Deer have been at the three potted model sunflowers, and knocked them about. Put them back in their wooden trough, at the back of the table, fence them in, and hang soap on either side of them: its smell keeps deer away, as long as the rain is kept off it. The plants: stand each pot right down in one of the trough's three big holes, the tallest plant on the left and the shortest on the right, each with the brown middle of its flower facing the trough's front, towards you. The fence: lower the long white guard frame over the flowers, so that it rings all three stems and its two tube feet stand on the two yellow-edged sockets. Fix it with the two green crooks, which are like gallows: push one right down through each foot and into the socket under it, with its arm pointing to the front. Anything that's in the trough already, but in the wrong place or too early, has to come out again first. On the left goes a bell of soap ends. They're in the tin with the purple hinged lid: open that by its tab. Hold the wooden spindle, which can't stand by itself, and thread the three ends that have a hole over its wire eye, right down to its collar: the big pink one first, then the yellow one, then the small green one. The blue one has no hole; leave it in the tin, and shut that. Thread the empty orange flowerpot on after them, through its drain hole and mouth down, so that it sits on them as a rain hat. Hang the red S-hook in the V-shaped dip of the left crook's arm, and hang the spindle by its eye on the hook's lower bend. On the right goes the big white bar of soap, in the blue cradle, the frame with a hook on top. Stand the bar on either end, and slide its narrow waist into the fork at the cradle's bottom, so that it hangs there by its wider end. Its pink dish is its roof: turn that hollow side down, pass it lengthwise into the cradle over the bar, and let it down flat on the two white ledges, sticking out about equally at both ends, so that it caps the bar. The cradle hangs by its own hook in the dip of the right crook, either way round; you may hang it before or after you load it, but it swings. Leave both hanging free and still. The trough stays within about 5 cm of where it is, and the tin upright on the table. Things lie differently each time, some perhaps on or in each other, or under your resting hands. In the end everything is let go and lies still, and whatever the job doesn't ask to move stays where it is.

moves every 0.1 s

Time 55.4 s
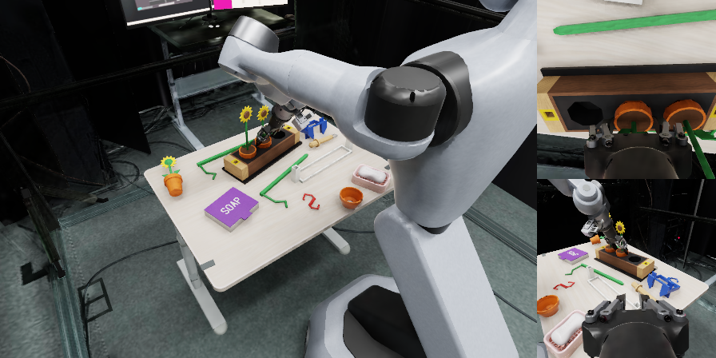C543 R601652516411545504505500600023e713573450 L489687511463586534433501426069e484566422

L500500500500500500514
hold
hold
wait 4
L504491496
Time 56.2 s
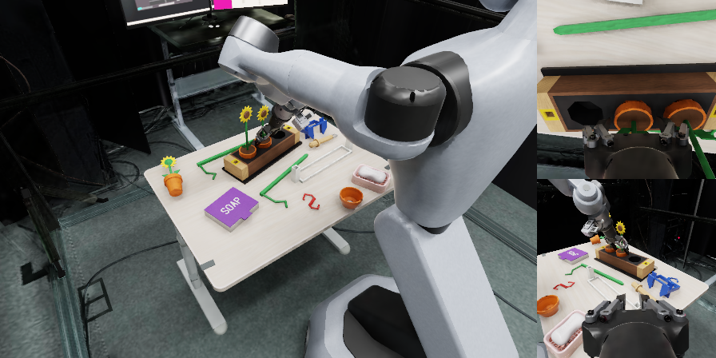C543 R601652516411545504505500600023e713573450 L489687511463586534433501426077e484565421

L508481493
L511465491
L511455488
L501468480500503500500
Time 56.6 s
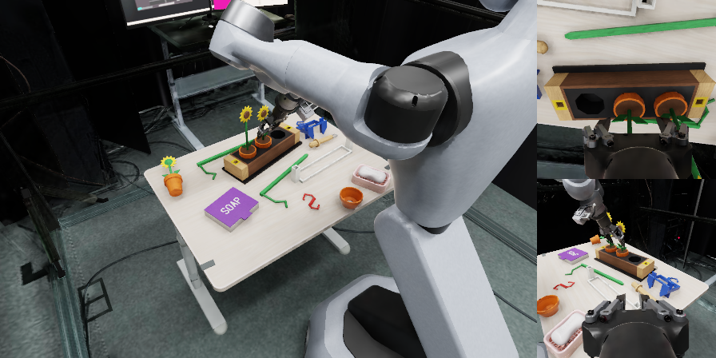C543 R601652516411545504505500600023e713573450 L491674506463586534433501426077e480557417

L493486472500505500500
L487497464499505499500e478491468
L493498477499503499500e486496479
L492501479499503500500
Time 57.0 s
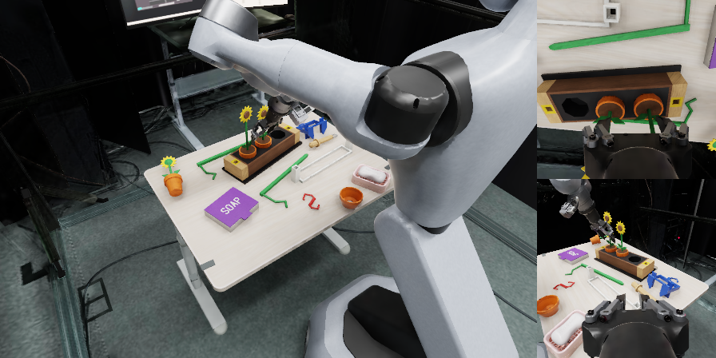C543 R601652516411545504505500600023e713573450 L487672496465587535430501429077e474553408

L488503474500505500500
L481505466499504499500
L489504477499503499500
L488503481499504500500
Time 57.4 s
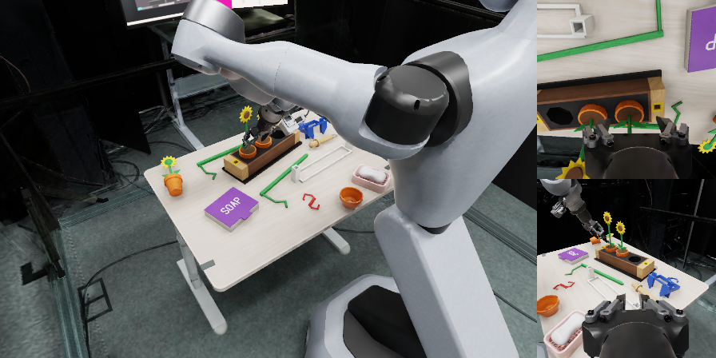C543 R601652516411545504505500600023e713573450 L481673486468587538425501434077e468550397

L482503477499505500500
L474504471499504500500
L484503481500503499500
L483503483499503499500
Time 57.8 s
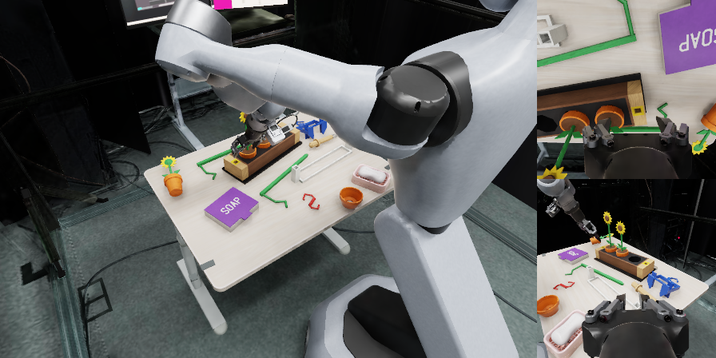C543 R601652516411545504505500600023e713573450 L473674478470587538422501438077e464549388

L477503482499505500500e495492479
L469505478499505500500
L479503485
L477502487500502500500
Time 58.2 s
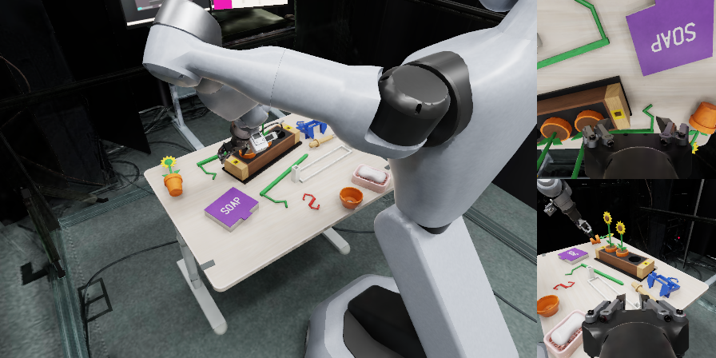C543 R601652516411545504505500600023e713573450 L464676471473588539418500443077e462547380

L474503488500505499500
L464505481499504500500
L475502489
L475502491499502500500
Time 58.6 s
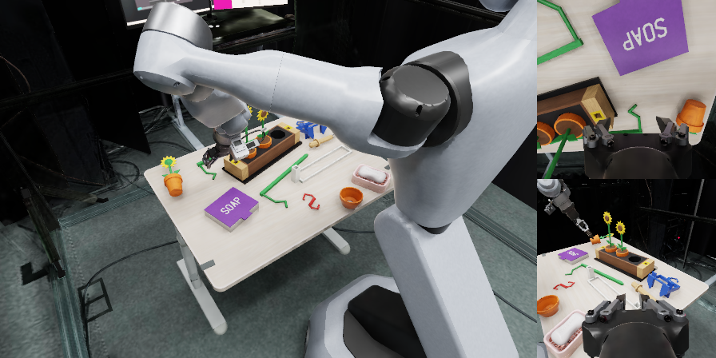C543 R601652516411545504505500600023e713573450 L454678466477589541414501449077e461547372

L471502492500505499500
L460503489500503500500
L473503492e500498497
L473502496499502501500
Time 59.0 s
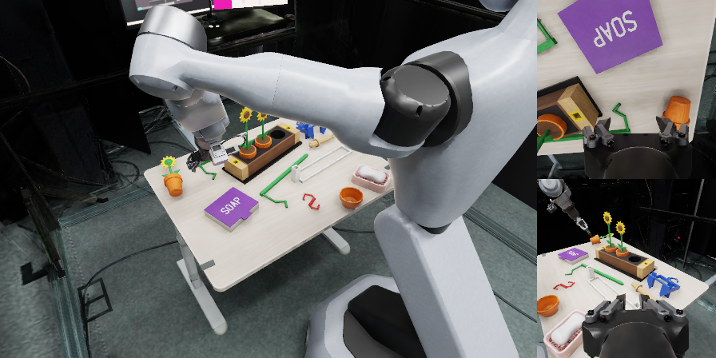C543 R601652516411545504505500600023e713573450 L442679463480589541412502453077e460547369

L469502498499505500500
L460503496500504501500
L473503496
L474504496499502500500
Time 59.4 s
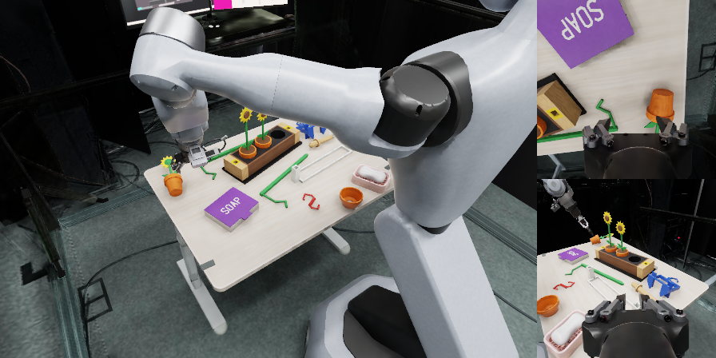C543 R601652516411545504505500600023e713573450 L431680462482589542409502458077e460548370

L473504500499504499500
L468503499
L476503500499502501500
L484502500
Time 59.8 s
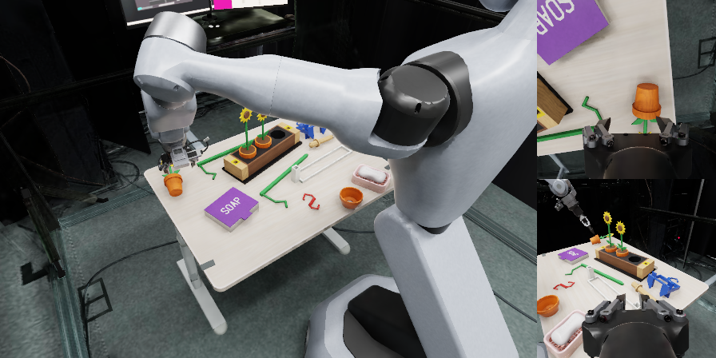C543 R601652516411545504505500600023e713573450 L421681463484589542408502462077e460550372

L487502499499501500500
L489502499500502500500
L490502500
L491502500
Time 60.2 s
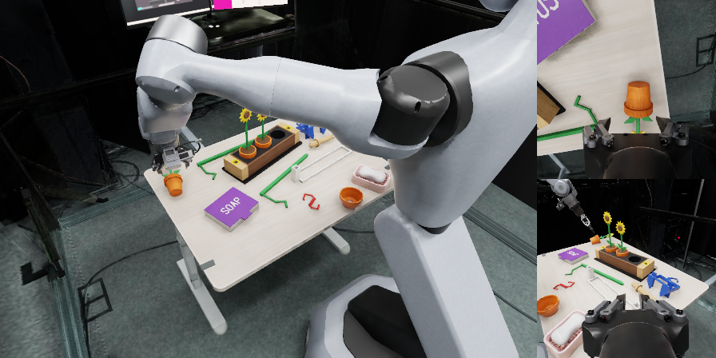C543 R601652516411545504505500600023e713573450 L416681462485589543407502463077e460551374

L493501501499501500500
L493501500
L493501500
L495502500500501500500
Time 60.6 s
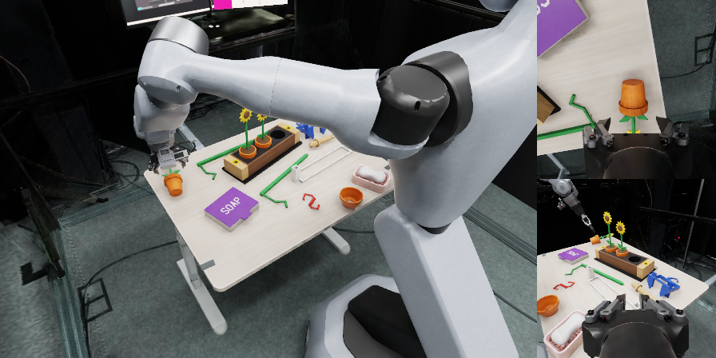C543 R601652516411545504505500600023e713573450 L413681463485589542407501464077e461552375

L498502500
hold
hold
hold
L500510503499501500506
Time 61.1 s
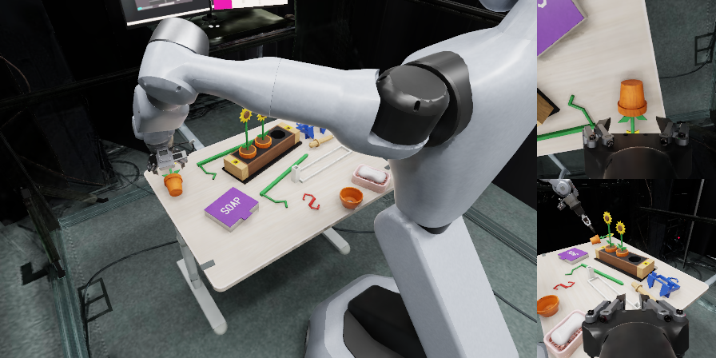C543 R601652516411545504505500600023e713573450 L413682463485589542406501465078e461553376

L499520506499500501506
L499524507
L498521506
L498516505
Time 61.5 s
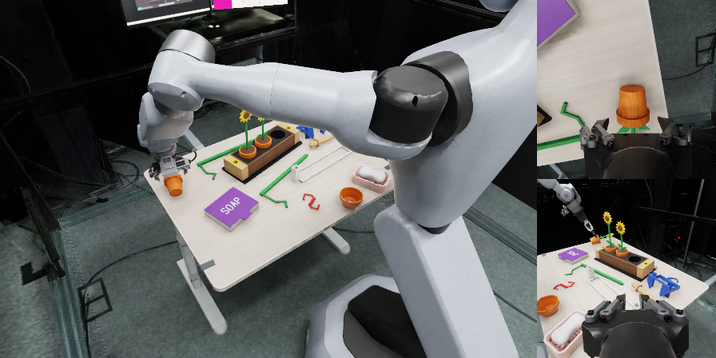C543 R601652516411545504505500600023e713573450 L412691464485590541406500465083e461559381

L498512505
L499509506
L499507506
L499504505
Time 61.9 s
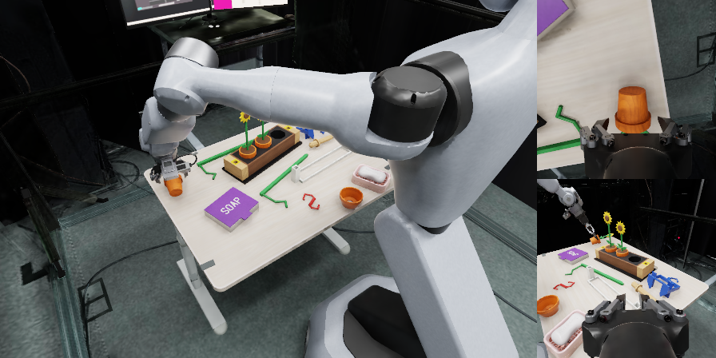C543 R601652516411545504505500600023e713573450 L412695466484590541406500465083e462563384

L499504504
L499505505
L500506505
L500505505
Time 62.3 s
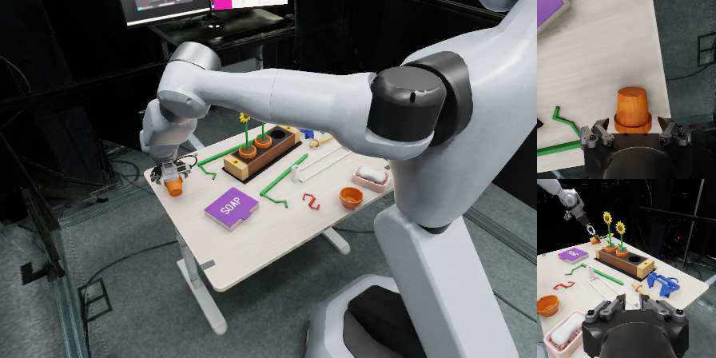C543 R601652516411545504505500600023e713573450 L411697467484590541406500465083e462565386

L500502504
L500500503
L500499502
L501499502
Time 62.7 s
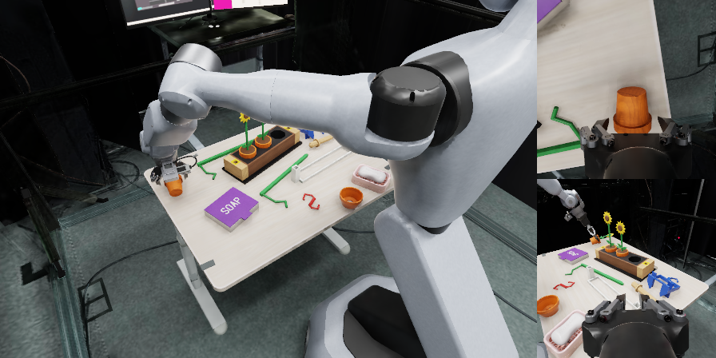C543 R601652516411545504505500600023e713573450 L411698467484590541407500464083e463566386

L501499502
L501499502
L501499502
L501499502
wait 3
L500500501499500501460
L500500500499500501460
L501500500500500500460
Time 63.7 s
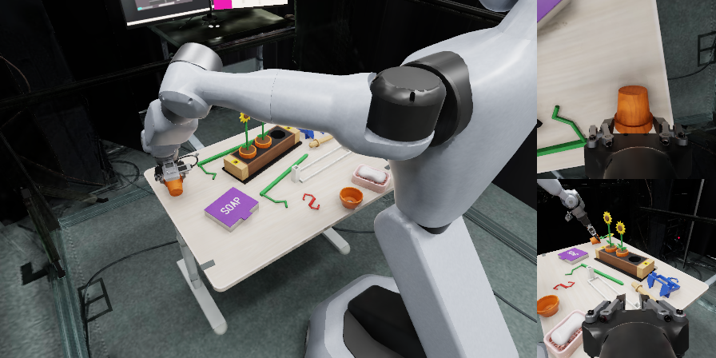C543 R601652516411545504505500600023e713573450 L411698468484590541407500464063e463566387

L499500499500500500460
L499500499500500500460
L499500499500500500460
L498500499
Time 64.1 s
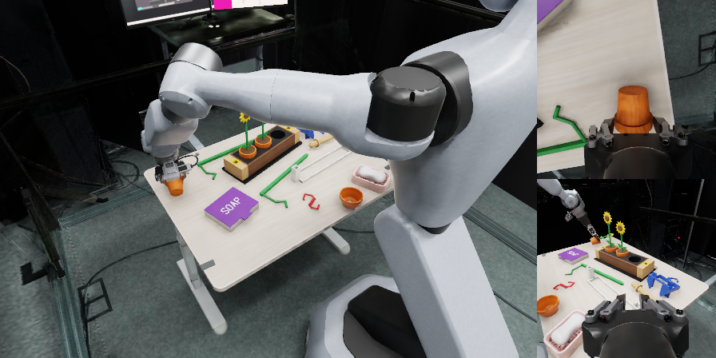C543 R601652516411545504505500600023e713573450 L412698468484590541406500465063e463566387

L498500499
L498500498
L499500498
L499500498
L498500498
L498500499
L498500498
L498500498
L498500499
L498500498
L498500498
L498500498
L498500498
L498500498
L498500499
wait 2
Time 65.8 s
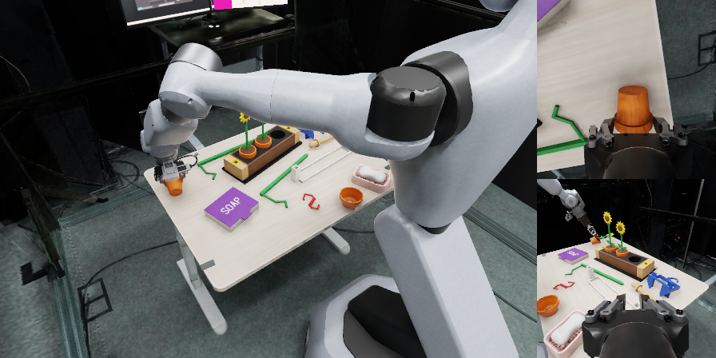C543 R601652516411545504505500600023e713573450 L411697468484590541407500464063e463565386

hold
hold
R498499487503497501540 L501487499
R496499473506494502540 L501474500
R493499465508493503540 L505467501502503500490
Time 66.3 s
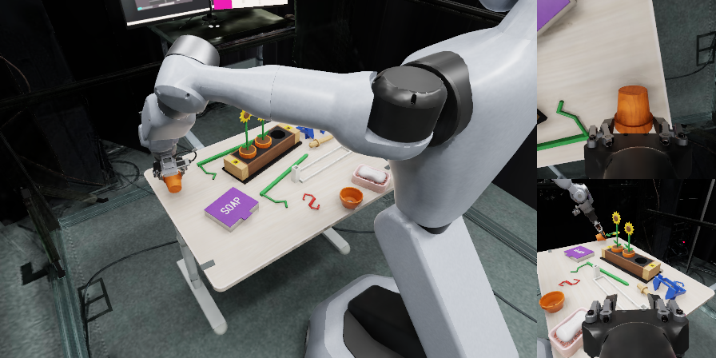C543 R601652511410544503500495600052e714574447 L411693467484590541406500465063e462562385

R492498464508492503526 L512470499503507499490
R492497462508491504515 L516474495503508498490
R494498477505495503506 L509483498502505499490
R492499477505495502500 L514483498503507498490
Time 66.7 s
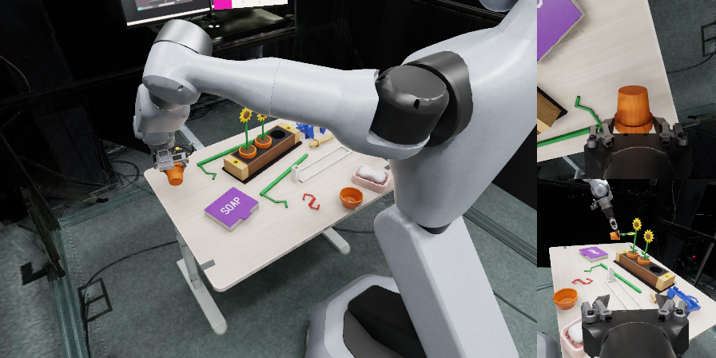C543 R598652497408540498490483598078e716576440 L417682466491589546403503475063e461553377

R489499470509491503500 L522479495504511497490
R488498467508491504500 L519477494505511498490
R486498470508491503500e501508493 L522477495505512498490
R482498470510490504500e500510496 L526476494505513497490
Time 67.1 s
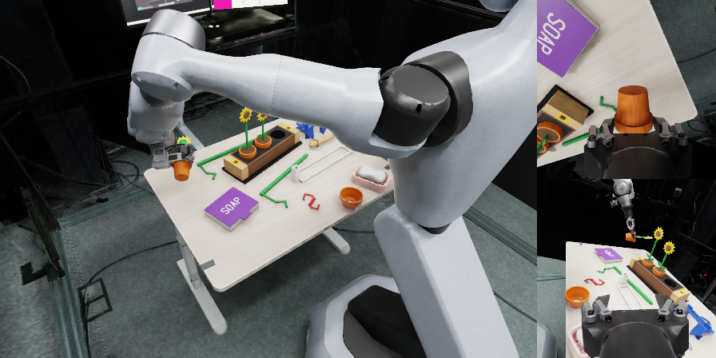C543 R593652485408537491478469593078e716577438 L426674463503586551400507493063e460548370

R482496477509492504500 L521479495504510497490
R481497478508492503500 L523482495504510497490
R478496477509490504500 L530483495505513496490
R480496479508491504500e496510507 L527487494504511496490
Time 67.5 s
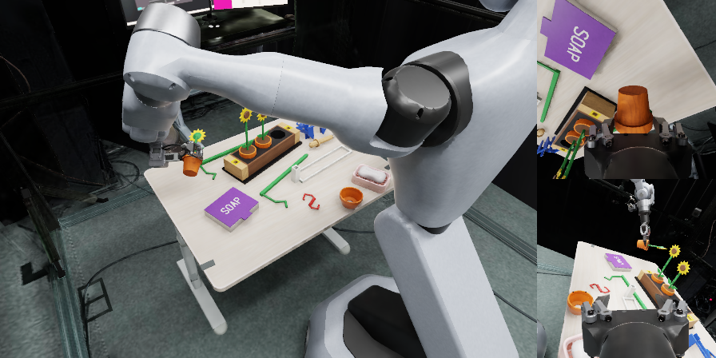C543 R585651476408535484469456584078e715579441 L436667461516582555401512511063e461544364

R480497483508492503500e496512507 L528492495503510496490e502493496
R477497484509492504500 L534494495503511496490e501494498
R476496484509491504500 L536496494502511496490
R475497487508491503500 L536499495502510495490
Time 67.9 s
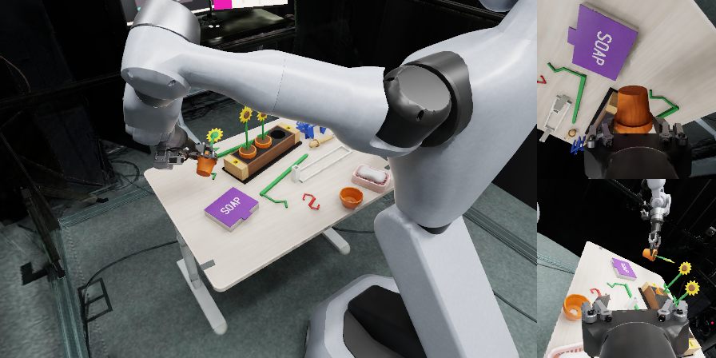C543 R576650470408533478462444574078e713584446 L449665458529579554405517526063e461543362

R474497490509491504500 L536503496502510495490
R473497492509491504500e488533507 L537506495502510495490
R482498495505494502500e492528500 L526503497501506496490
R480498500505495502500 L525505499500506496490
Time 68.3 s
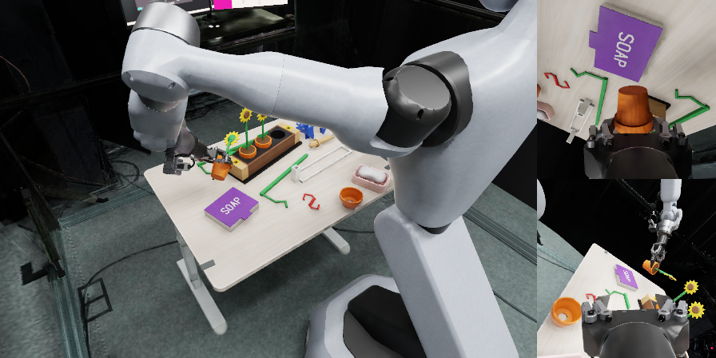C543 R566650467410532471457436563078e708593450 L461667456540576551410523537063e461544363

R475500501508493503500 L532507499501507496490
R469498502509493504500 L537510498501508496490
R480498502506495502500 L525507498500505497490
R485498502504496501500 L525507499500506496490
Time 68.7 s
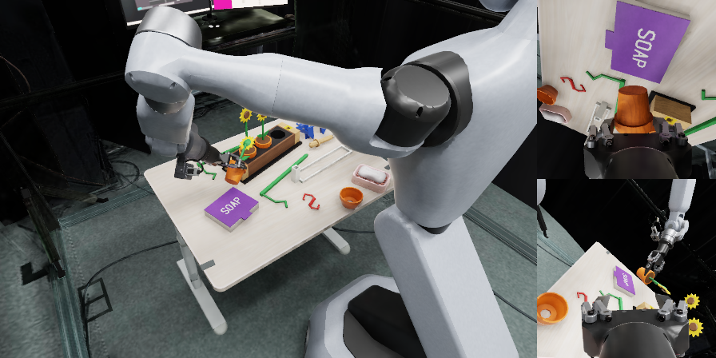C543 R557649467412532466454428552078e701606452 L473671454548574547415527545063e460546366

R485500502504496501500 L531509499501507496490
R482499501505496502500 L536512498501508495490
R488500501504497502500 L525507500500505497490
R495500501 L525506500500507497490
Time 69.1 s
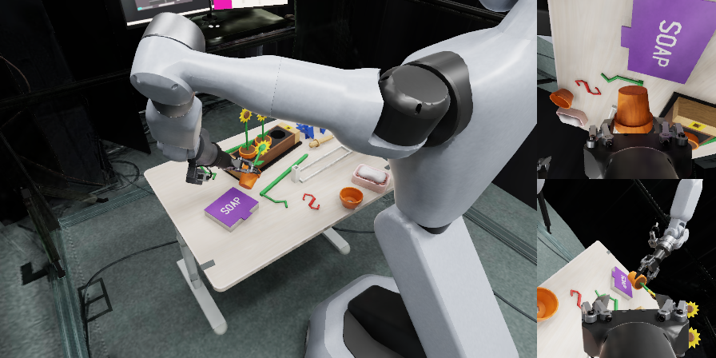C543 R552649467413532463453425546078e696612454 L484674453557571542421531553063e460549370

L532506501501509496490
L538508500501510496490
L524505500501506497490
L526502501502508497490
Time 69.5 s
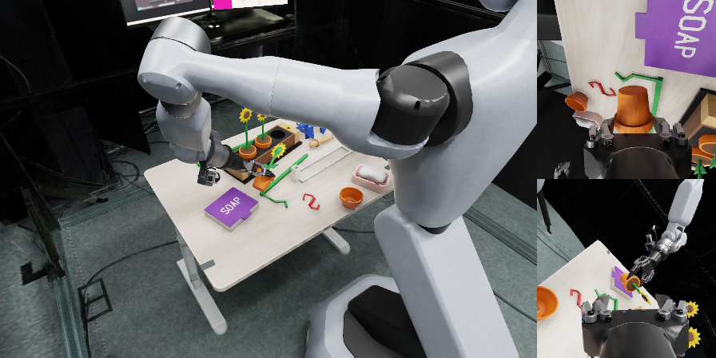C543 R552649468413532463453424546078e696612454 L495677453564568537428534561063e461552375

L532502501502512497490e504503523
L536501503502513497490e506503526
L534499503502513498490
L535496502503515498490
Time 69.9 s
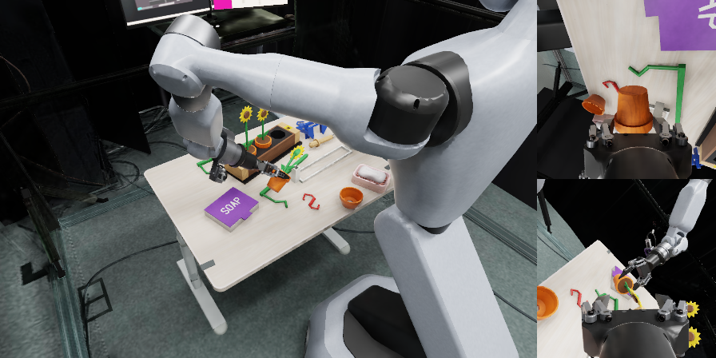C543 R552649468413532463453424546078e696612454 L509677453573564525444535575063e463554385

L527494505503512498490
L525492506503512498490
L528489506505516499490
L532483510506519499490
